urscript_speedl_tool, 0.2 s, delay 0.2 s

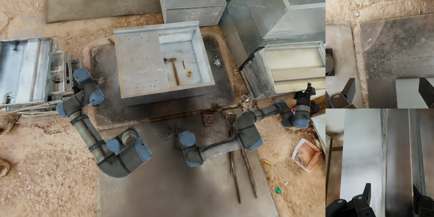R 1096 952 502, 33 -7 94, -6 99 9, 54. L -397 1020 390, -6 100 -5, -9 5 99, 86. Camera 1374, 5 95 31, 100 -5 0

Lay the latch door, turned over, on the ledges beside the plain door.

speedl(in_tool([0.002, -0.002, 0.001, 0.00, -0.01, 0.02]), a=5) # right
rq_move(215) # right
speedl(in_tool([0.000, 0.000, 0.000, 0.00, 0.00, 0.00]), a=5) # left
rq_move(3) # left
